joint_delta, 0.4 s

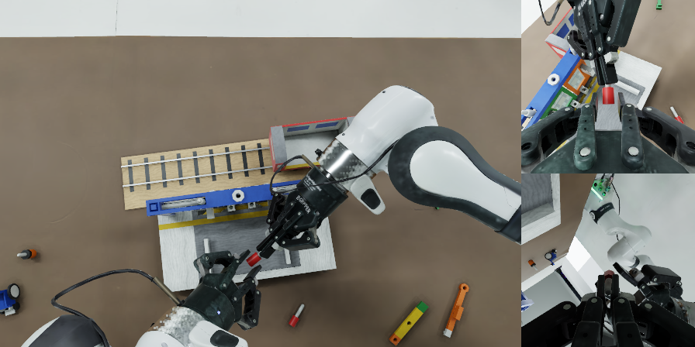R joints 141 -59 -100 -101 14 103 121, 419 -2 239, -69 66 -31, -67 -40 62, 8. L joints -58 -25 10 -148 11 162 2, 394 27 241, 44 -43 -79, -79 -60 -12, 29. Camera 454 15 873, 15 -1 -99, 0 -100 1

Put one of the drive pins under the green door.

R500500501501500499500492 L500498500498500499500497
